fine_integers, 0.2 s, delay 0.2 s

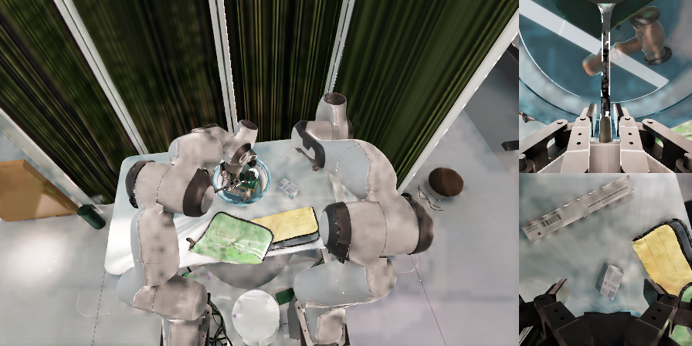R 485 -276 267, 0 0 -100, -94 34 0, 85. L 485 98 106, -24 34 -91, -82 -58 0, 22. Camera -186 -17 1254, 53 -2 -85, -5 -100 0
48521,-27563,26718,18084,-25646,-31,8498,48457,9762,10615,-25705,13315,5557,2191

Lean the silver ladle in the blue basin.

48527,-27548,26716,18094,-25632,-48,8500,48569,9619,12386,-25850,13398,5292,4065
